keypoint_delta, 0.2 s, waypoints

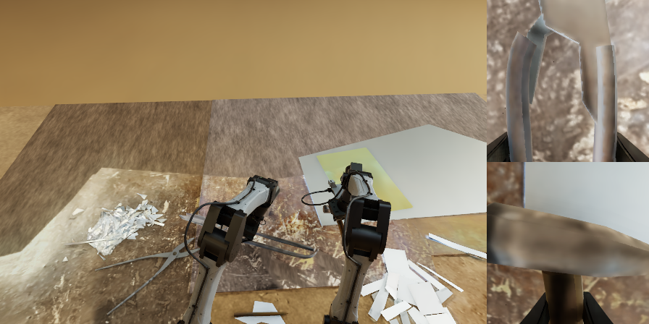R 348 933 729, -5 98 18, 98 2 19, 20. L -4 938 661, -34 94 2, 29 9 95, 59. Camera 1016, 0 67 74, 100 0 0

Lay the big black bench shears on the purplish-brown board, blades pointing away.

R500500500520500504480500496 L500473499490494478514507556
